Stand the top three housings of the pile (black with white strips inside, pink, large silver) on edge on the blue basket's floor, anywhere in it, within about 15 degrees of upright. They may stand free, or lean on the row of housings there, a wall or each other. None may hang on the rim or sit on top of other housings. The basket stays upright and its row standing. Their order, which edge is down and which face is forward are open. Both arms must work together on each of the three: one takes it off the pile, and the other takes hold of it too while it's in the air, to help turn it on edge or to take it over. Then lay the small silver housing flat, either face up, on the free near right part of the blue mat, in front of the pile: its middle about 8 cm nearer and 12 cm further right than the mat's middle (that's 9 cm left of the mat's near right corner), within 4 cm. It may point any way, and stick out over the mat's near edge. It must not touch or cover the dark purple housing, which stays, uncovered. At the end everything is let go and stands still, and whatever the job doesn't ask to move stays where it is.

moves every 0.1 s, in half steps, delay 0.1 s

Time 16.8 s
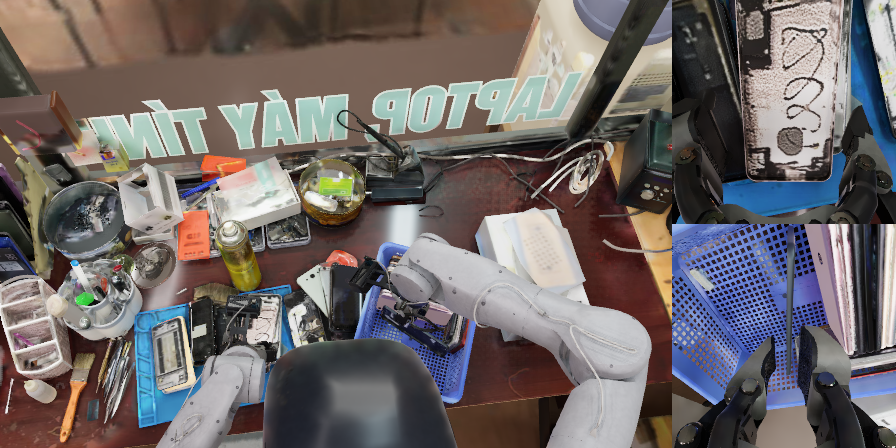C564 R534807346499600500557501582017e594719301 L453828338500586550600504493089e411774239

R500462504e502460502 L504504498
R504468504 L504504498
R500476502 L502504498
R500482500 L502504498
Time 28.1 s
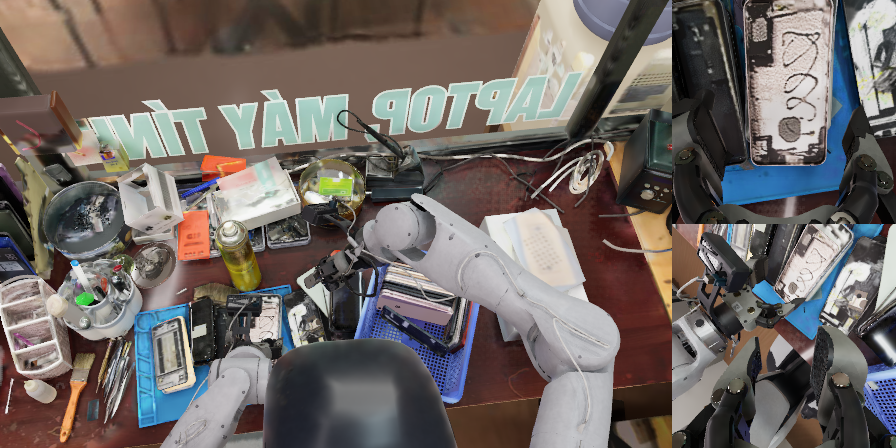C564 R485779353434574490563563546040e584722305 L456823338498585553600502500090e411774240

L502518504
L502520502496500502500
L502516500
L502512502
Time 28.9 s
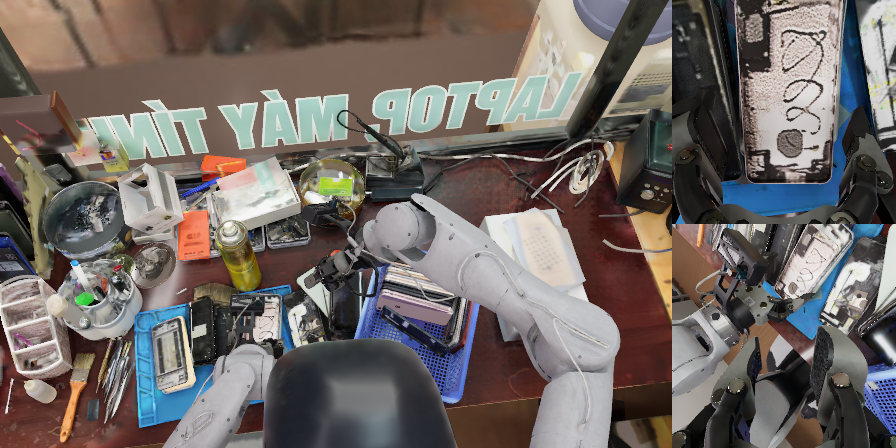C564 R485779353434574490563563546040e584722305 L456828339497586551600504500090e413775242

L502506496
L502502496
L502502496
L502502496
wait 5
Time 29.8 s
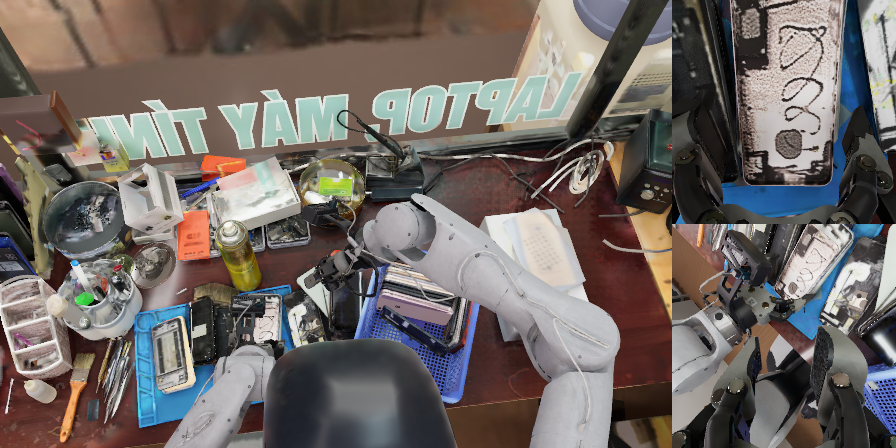C564 R485779353434574490563563546040e584722305 L456829338497586550600503500090e414775241

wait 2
L500500502498500502495
L500500502498500502505
hold
L500500500500500500505
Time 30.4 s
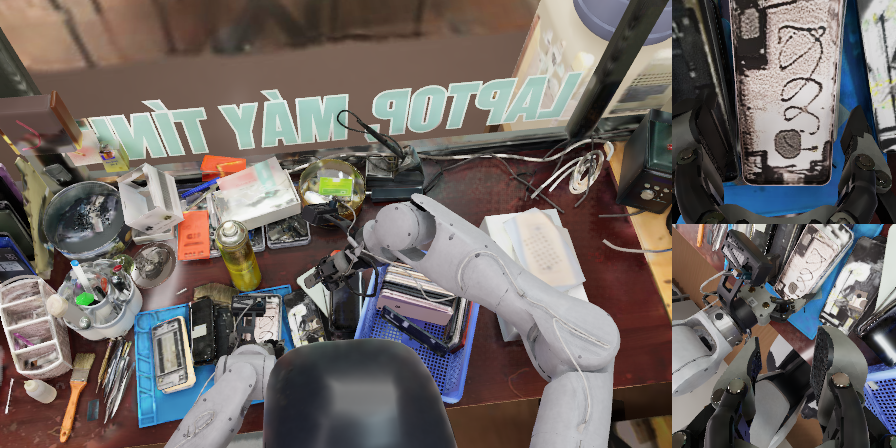C564 R485779353434574490563563546040e584722305 L456829339497587550600504500088e414775242

hold
hold
L500500500500500500505
hold
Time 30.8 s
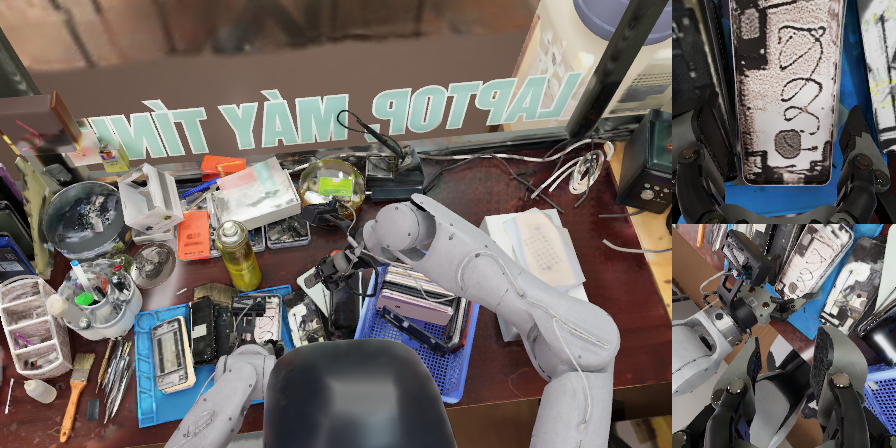C564 R485779353434574490563563546040e584722305 L456829339497587550600504500085e414775242

hold
L500500500500500500505
hold
hold
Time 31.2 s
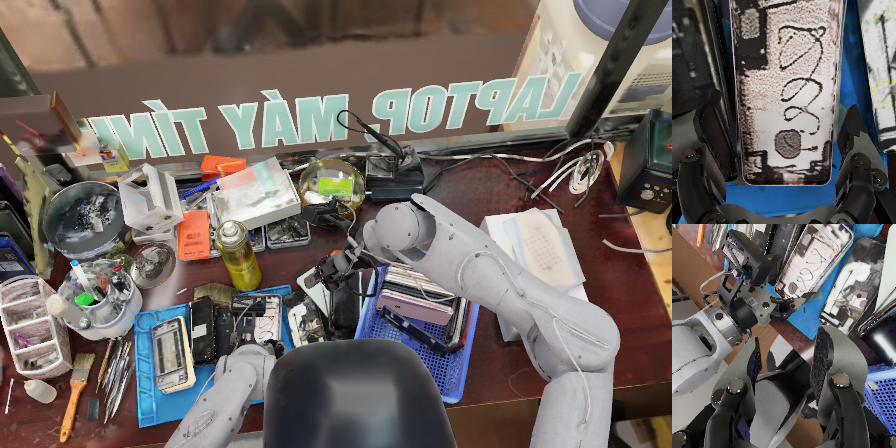C564 R485779353434574490563563546040e584722305 L456829339497587550600504500082e414775242

L500500500500500500505
hold
hold
hold
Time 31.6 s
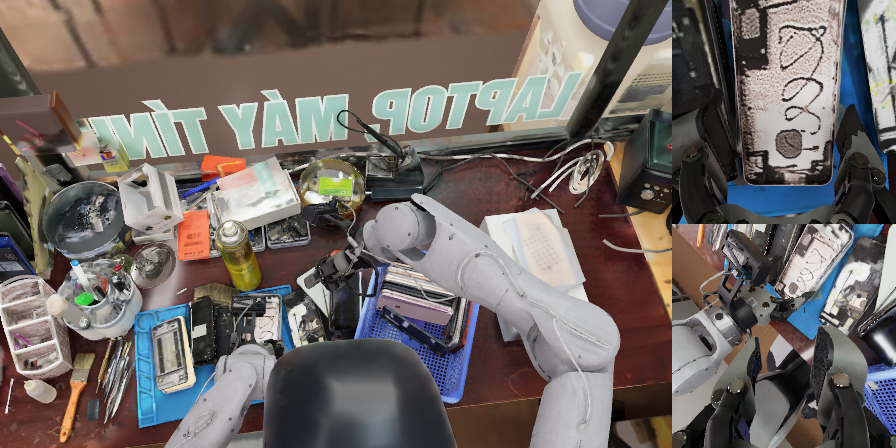C564 R485779353434574490563563546040e584722305 L456829339497587550600504500080e414775242

hold
L500500500500500500504
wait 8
L502486500502498494500
R498502500 L504472500505496490500
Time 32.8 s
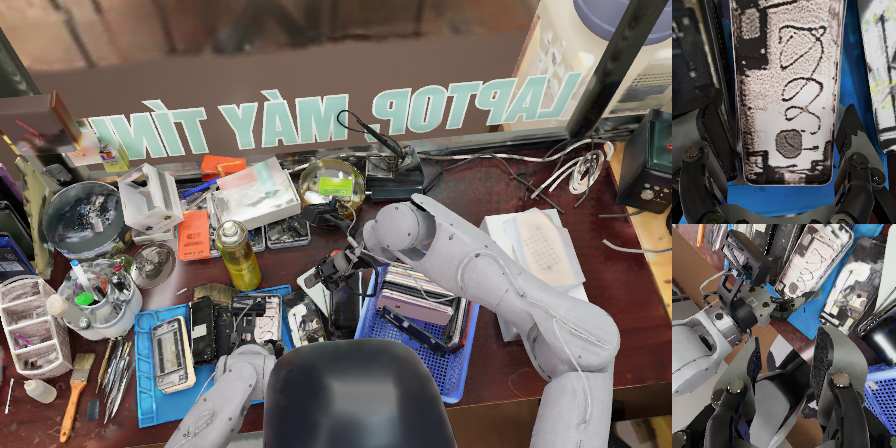C564 R485779353434574490563563546040e584722305 L457829338497587550600503500080e414775241

R496504500 L510454503512492481500
R492508499 L516444503516490471500
R488514499 L522448502517488467500
R486518497 L526454502517486467500
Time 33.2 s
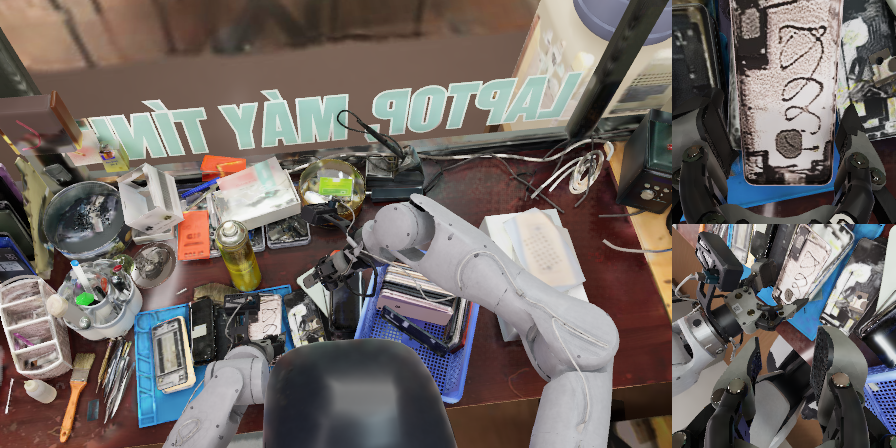C564 R485779353434574490563563546040e583723306 L460820339508581558599487505080e414776236

R484524495 L530458502517486465500
R480526494 L528460502515486465500
R478528494 L528462502515486467500
R478528494 L530460504517486467500
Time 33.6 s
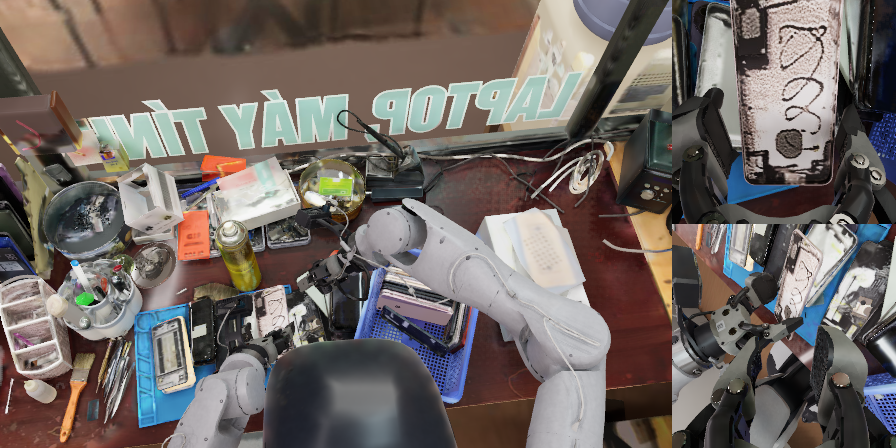C564 R482782353434574490563563546040e581724306 L466811341520570568592463511080e420777227

R478528494 L528462502517486467500
R480526494 L524466502515488469500
R486520497 L516478501508492479500
R490516497 L510482501507494485500
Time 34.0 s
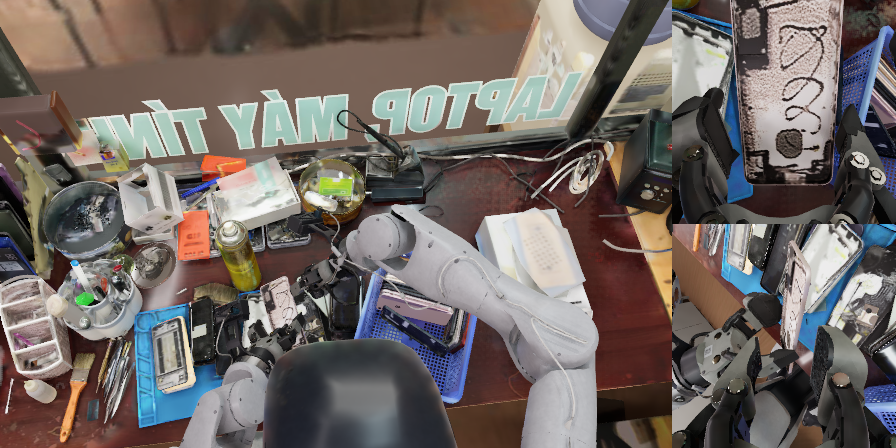C564 R478786352434574490563563546040e578726307 L472803342528557577581443513079e428778219

R490514499 L512480503507494485500
R490514497 L512484501505494484500
R492512497 L508486503505494488500
R496510498 L504490500505494492500
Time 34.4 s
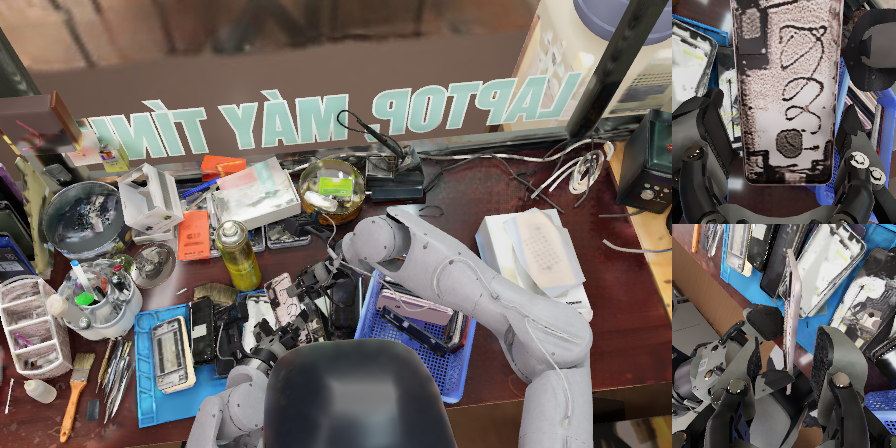C564 R476788352434574490563563546040e576727307 L475799342531550581574434513079e432778216

R494512498 L506490500505496492500
R494512498 L508490501505496490500
R492512497 L506490500505496490500
R494512500
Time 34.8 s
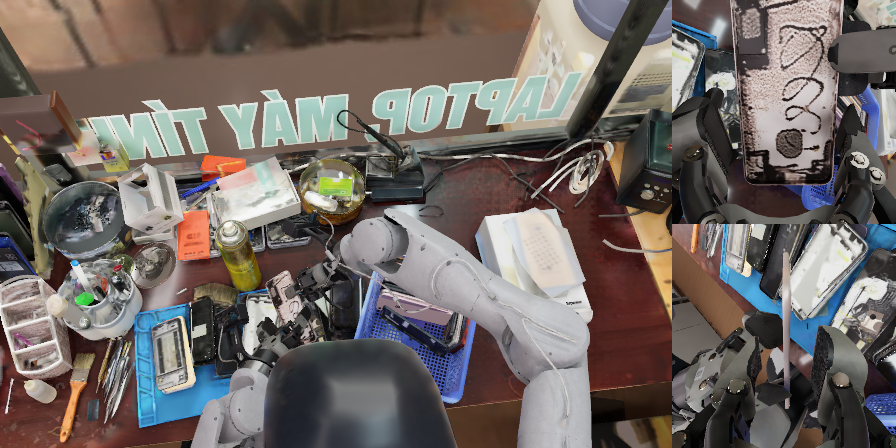C564 R475789352434574490563563546040e576727307 L476797343532545584569429512079e435777214

R494510498
R496508498
R498506498
R498506498
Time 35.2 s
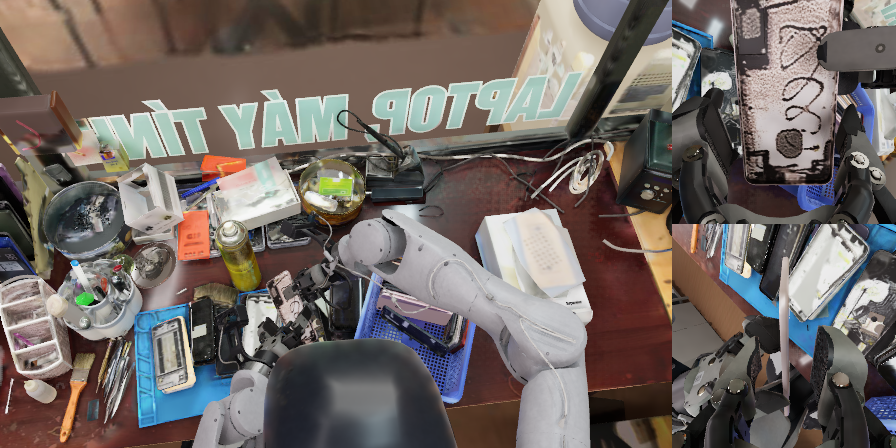C564 R475790352433574490563563546040e575728307 L476797342532544584568428512079e436777213

R500506498
R500506498
R500506498
R500506498
R500506498
R498504500
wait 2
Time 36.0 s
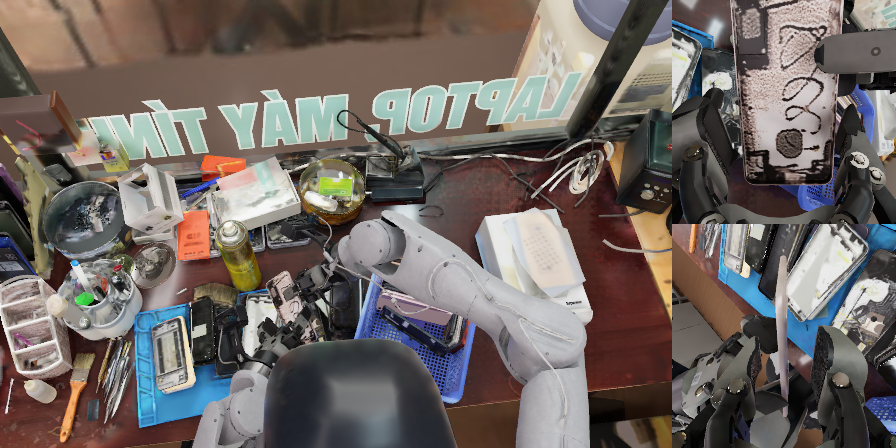C564 R475791351434574490563563546040e575728307 L476797342532544584568428512079e436777213

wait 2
R500500500500500500460
R500500500500500500460
R500500500500500500473
R500500500500500500493
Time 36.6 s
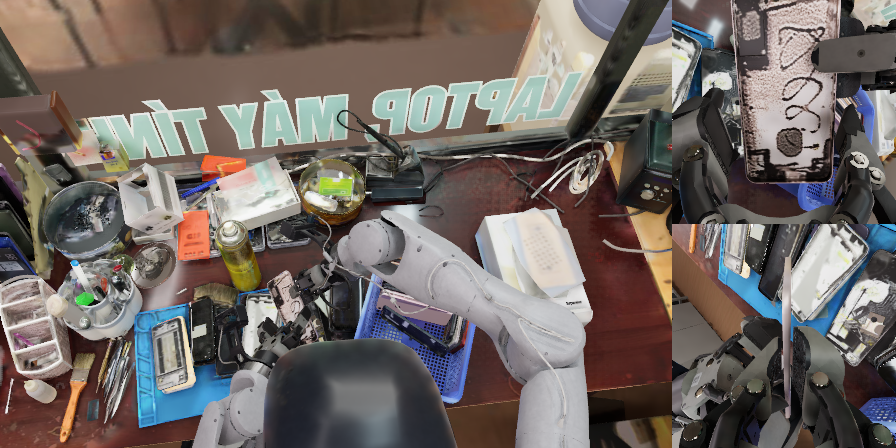C564 R475791351434574490563563546007e575728307 L476797342532544584568428512078e436777213

R500500500500500500493 L500500500500500500504
R500500500500500500493
hold
hold
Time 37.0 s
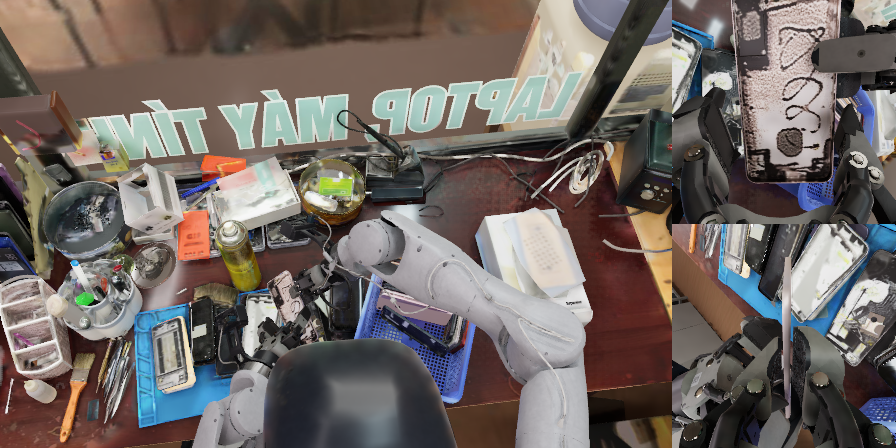C564 R475791351434574490563563546007e575728307 L476797342532544584568428512077e436777213

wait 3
L500500500500500500519
L500500500500500500519
L500500500500500500515
hold
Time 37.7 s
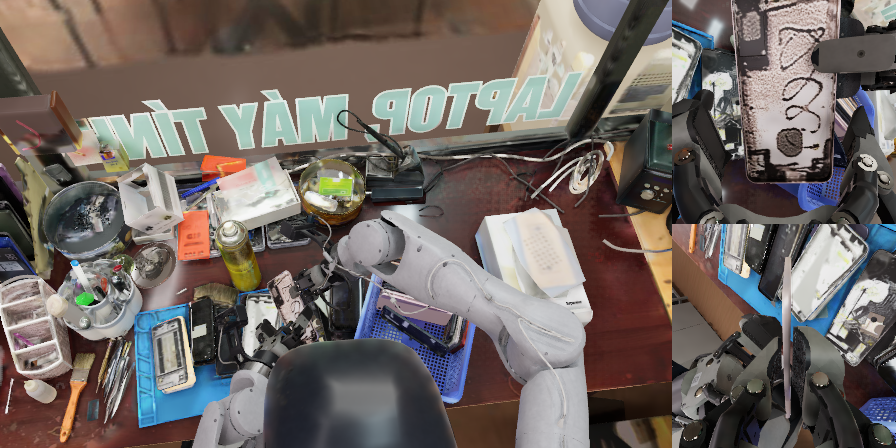C564 R475791351434574490563563546007e575728307 L476797342532544584568428512092e436777213

hold
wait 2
L495496494
L489490485
R514498495502496494493 L482492478498504506500
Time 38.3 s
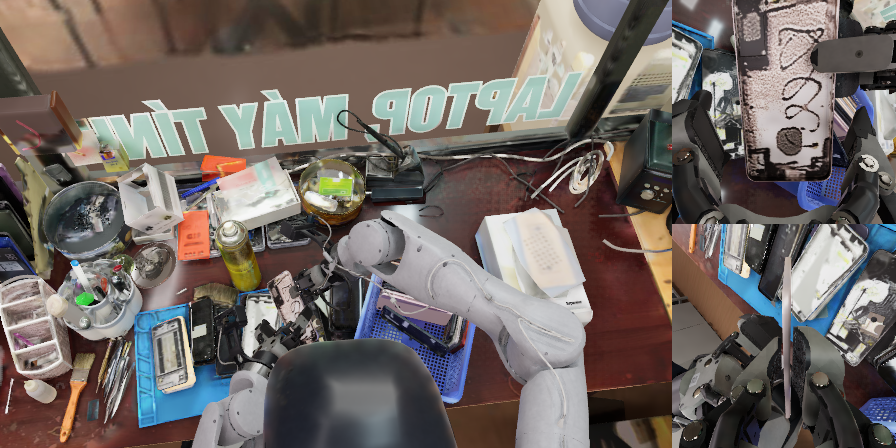C564 R475791351434574490563563546007e575728307 L476796342531544584568428512093e435777213

R527496492505494490493 L474496476493506511500
R551488490508488481493 L471512488492508519500
R569484488510484475493 L476524498490510525500
R553482494510488481493 L484522505492508519500
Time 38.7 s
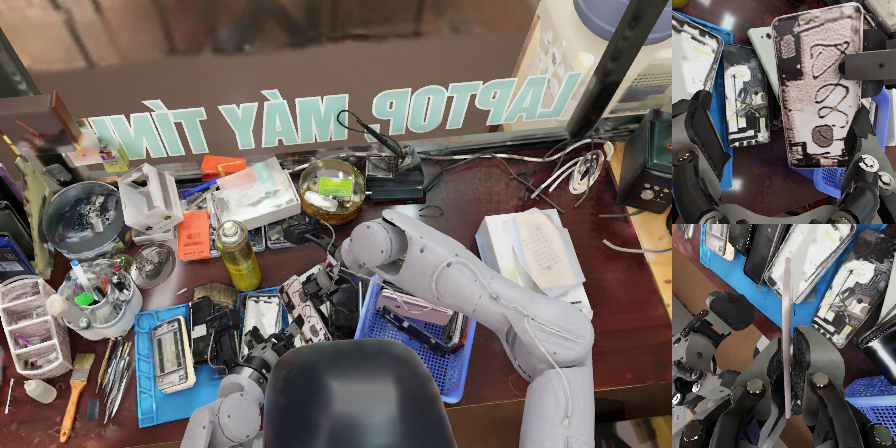C564 R481790349442581488565555552007e577724307 L471797338530551580575436513093e430776212

R553484492510490481493 L487520507494510520500
R565484485512486477493 L484530505490512525500
R557484489510488481493e527480492 L485524507492510521500
R559488491510488481493e525482492 L487522509492510521500
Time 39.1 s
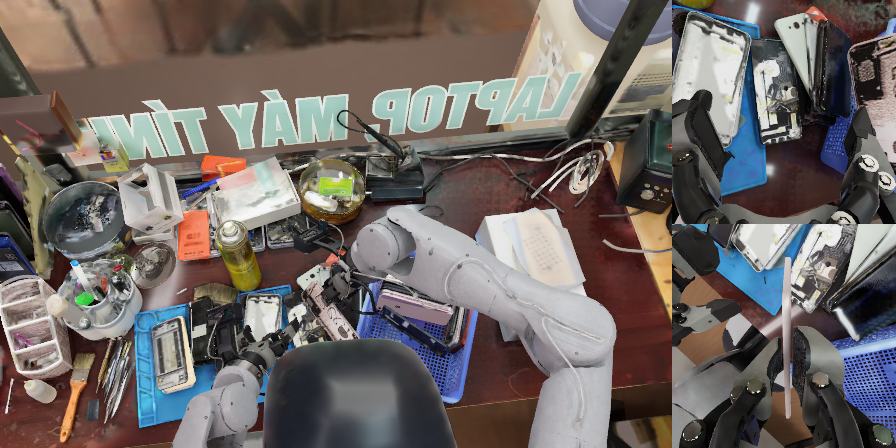C564 R493788346456589489567540562007e582718306 L467803339527561575585449511093e423777218

R565490485510486479493 L485530507490510523500
R559490487510488479493 L485524507492510521500
R561498489510488481493 L486524505492510519500
R567508485510486479493 L485526507490510521500
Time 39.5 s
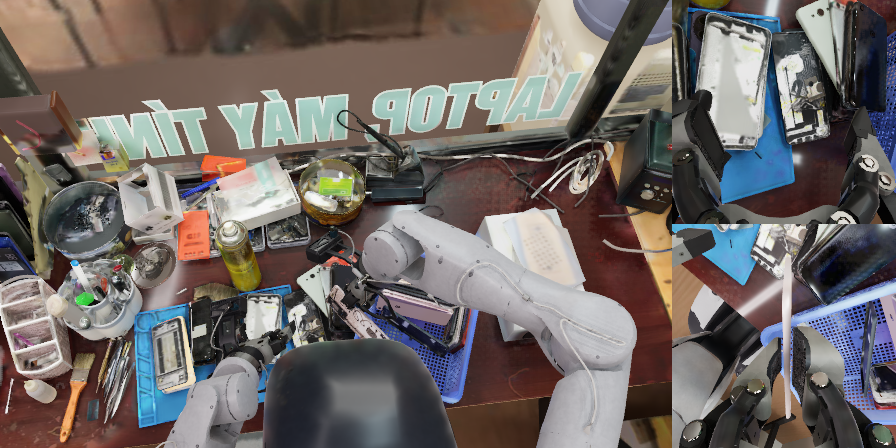C564 R505787344471595492566526570007e587714305 L464808340522569569592462508093e418776225

R572512484508488479493 L483526507490510523500
R570512484508488479493 L485524509492510523500
R572514484510486479493 L483528507492510523500
R572516484510486479493 L483528507492510521500
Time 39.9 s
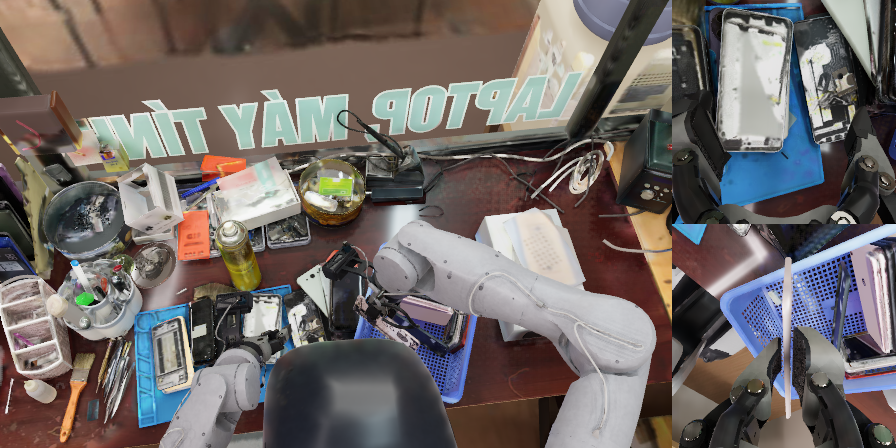C564 R518790340486599496562512577007e592711303 L461814341515576563597478504093e414776232

R559532487507490483493 L483528507490510521500
R547550490505492486493 L481528507490510525500
R533548489503496490493e502498498 L485522507492510519500
R517556489e494506504 L492514505495506512500
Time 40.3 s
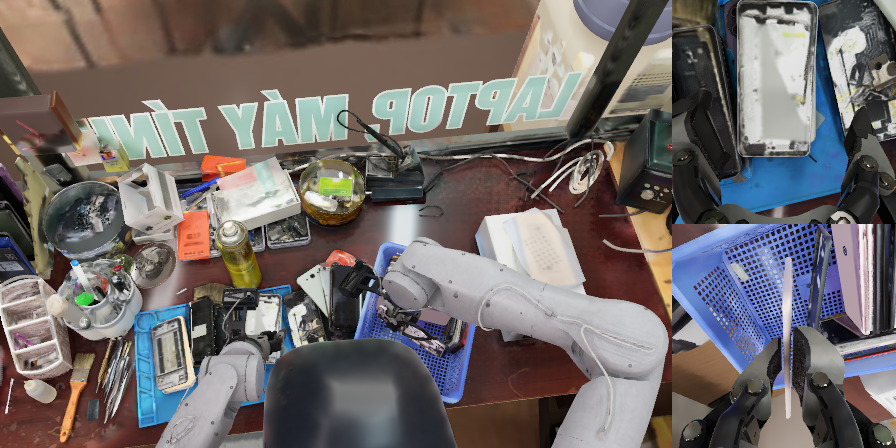C564 R529798338497600501557501582007e595710301 L458819342507582557600493498093e412775239

R506564498 L492510503495504510500
R502570498 L494508504497504508500
R502554496 L496506504500502506500
R500542496 L498504502
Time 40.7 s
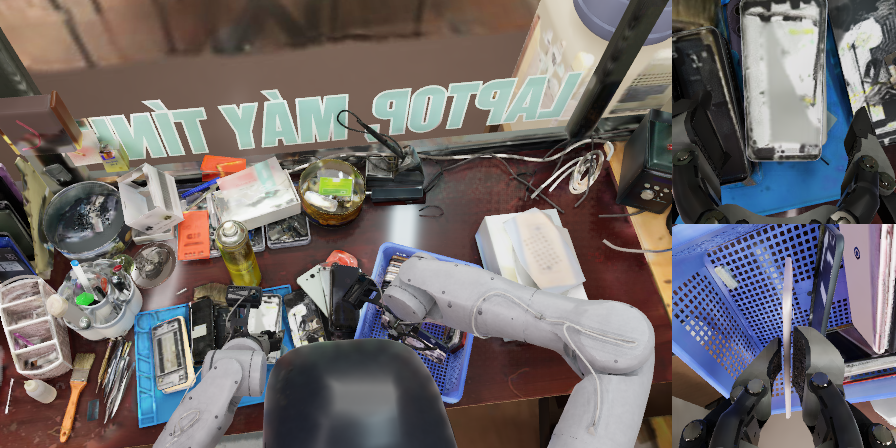C564 R531810338499600501557500582007e593713302 L456821342503584555600499495093e411774242

R500536500
R500534498
R500528498
R500522498
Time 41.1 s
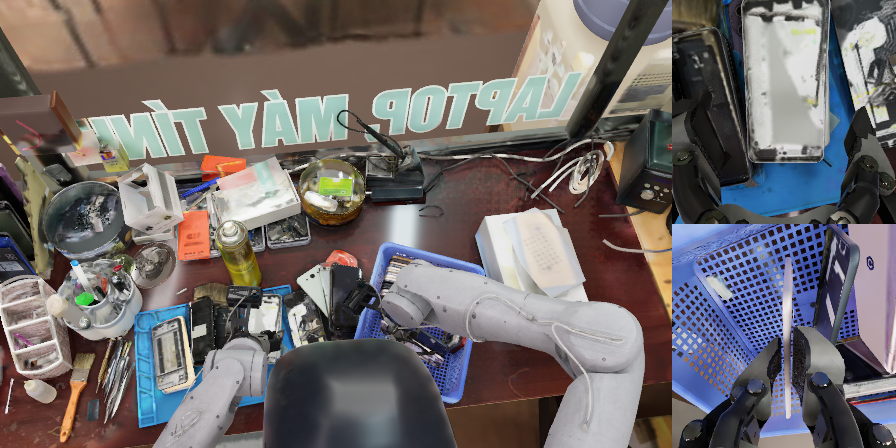C564 R531816338499600501557500582007e592717303 L456822342503584555600500495093e411774242

R500518500
R500514500
R500514500
R500514500e500518498
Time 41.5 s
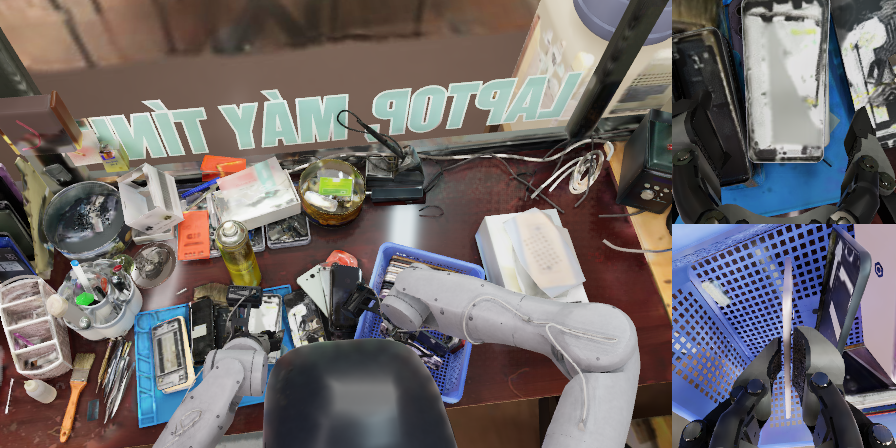C564 R530820338499600501557500582007e591719303 L456822342503584555600500495093e411774242

R500514500e500518498
R498510498
R502504502
hold
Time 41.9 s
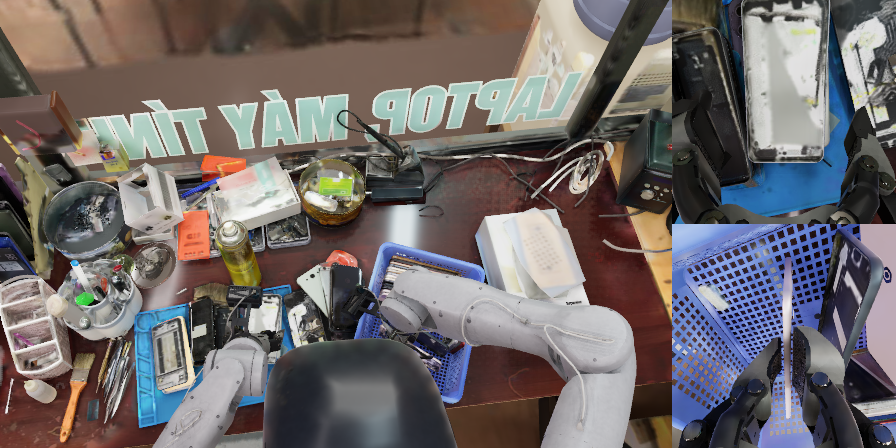C564 R530822337499600501557500582007e591721303 L456822342503584555600500495093e411774242

hold
hold
R500502502500500500514 L500502504498500500492
R500502500500500500510 L499506510498500502492
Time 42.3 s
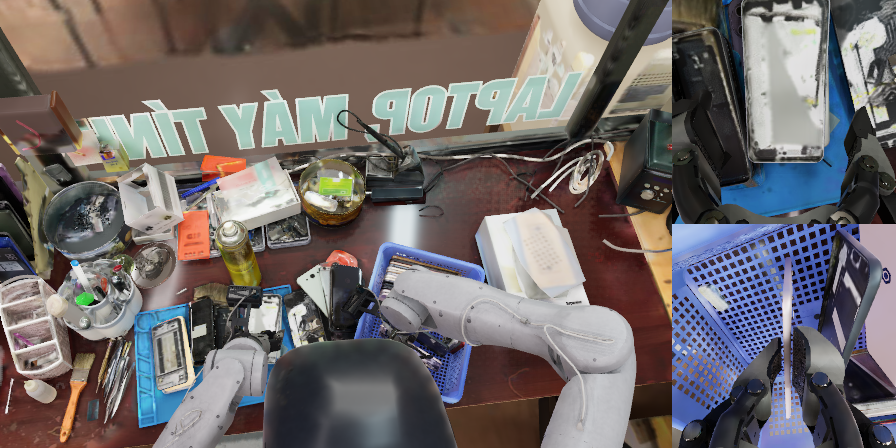C564 R530822338499600501557500582008e591721303 L456822342502584554600500495093e411774242

R500500500500500500508 L500512520496500504493
L502518524496502504500
R498484500 L504522528496502504500
R498470500 L504526528496500504500
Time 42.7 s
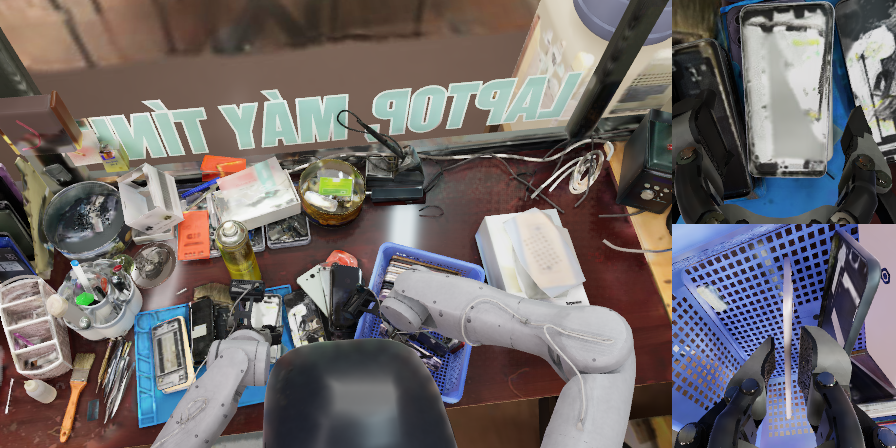C564 R531822338499600500557500582017e591721303 L456825346501585552600502495088e413774246

R498444502 L502522520
R500426502 L501518514498500502500
R500432506 L500516506
R500442506 L502510504
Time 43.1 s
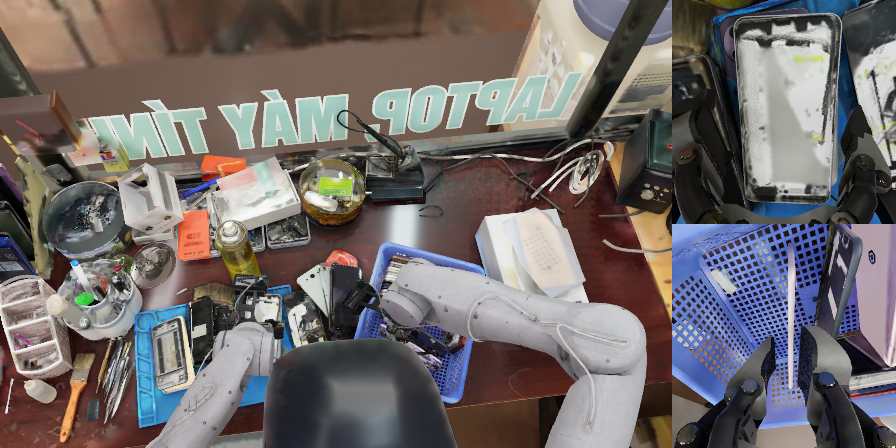C564 R530812337499600500557500582017e593716302 L456829350499587550600504495088e416774250

R500450502 L502508500
R498454502 L502506500
R500462502 L502504500
R500470502 L500504500
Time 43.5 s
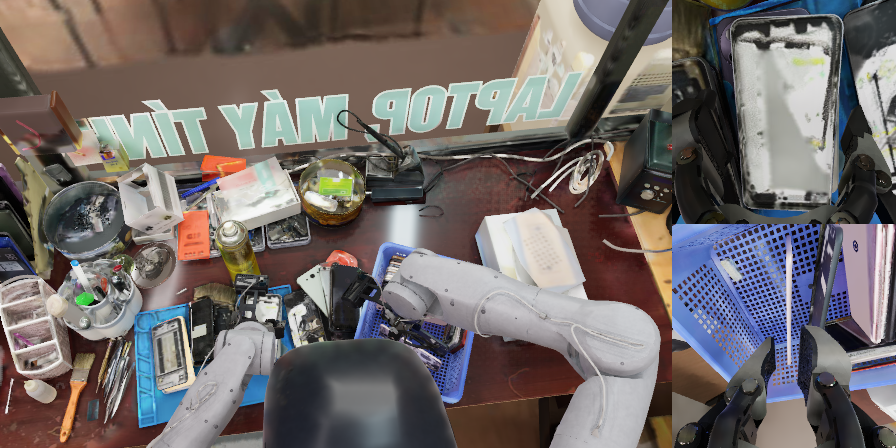C564 R530804337499600500557500582017e595712301 L457830350499587550600504495088e417774251

R500476502 L500504498
R500480502 L500504498
R500480500 L500506498
R500480500e498476500 L500506498
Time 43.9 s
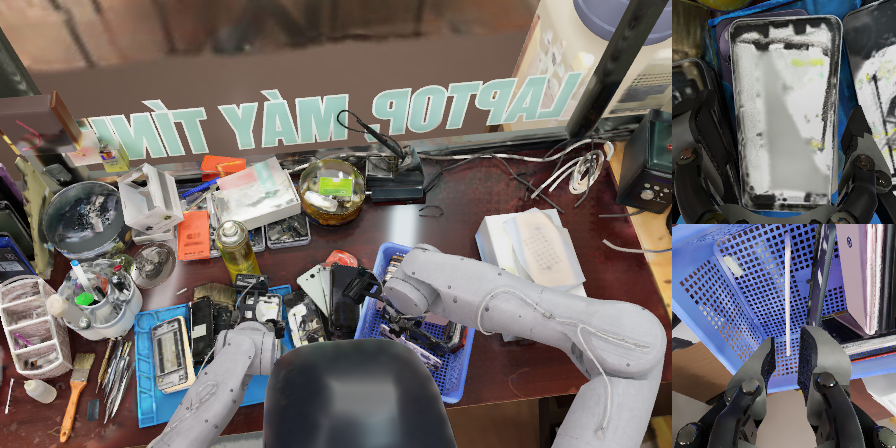C564 R531800338499600500557500582017e595710301 L457831350499586550600504495088e417774251

R498482500e498474500 L498506498
R500482502 L498506496
R498486500 L498506496
R500492500 L498506496
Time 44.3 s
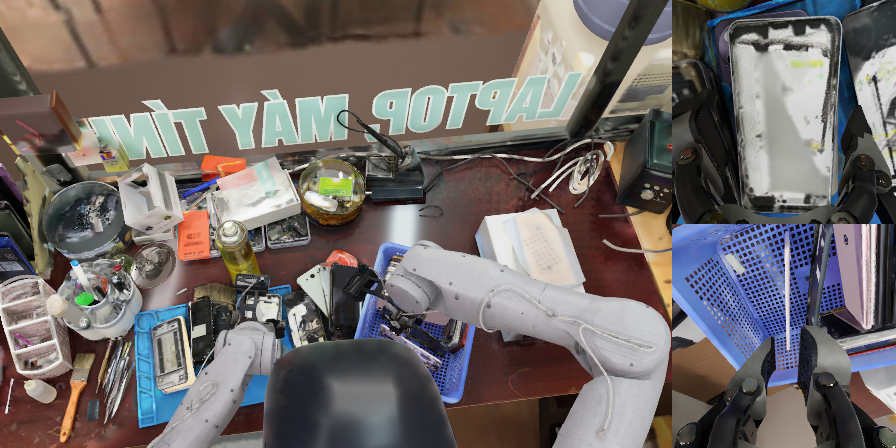C564 R531797338499600501557500582017e595707301 L457831350499586550600504495088e417774251

R500496498 L498506496
L498506496
L498504496
L498504496
L498504496
L498504496
L498504498
L498504498
